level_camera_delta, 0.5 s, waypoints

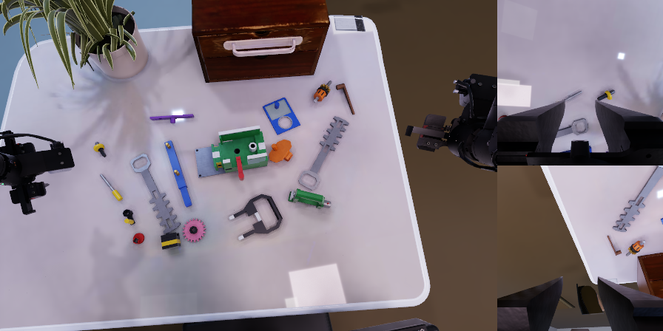R 353 480 211, 15 86 49, -97 4 24, 41. L -479 574 161, -15 97 16, -32 -20 93, 41. Camera 759, -2 95 30, 100 2 0

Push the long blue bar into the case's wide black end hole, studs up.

R500500500500500500499 L652568538477601496499
